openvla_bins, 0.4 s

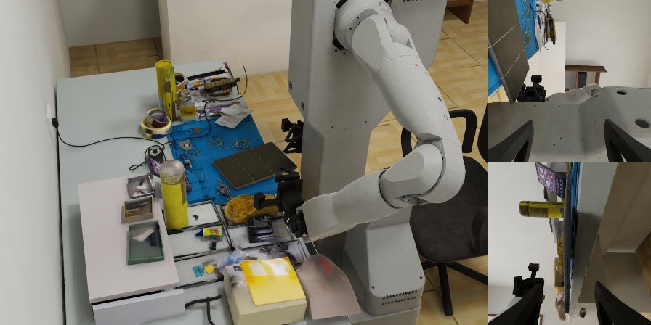R 149 -58 2199, -72 42 -56, -1 79 61, 46. L 106 41 1830, -25 -58 77, -1 -80 -61, 59. Camera 1299, 0 -79 -61

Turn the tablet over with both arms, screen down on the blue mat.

133 125 133 128 127 129 141 128 128 128 128 128 128 169
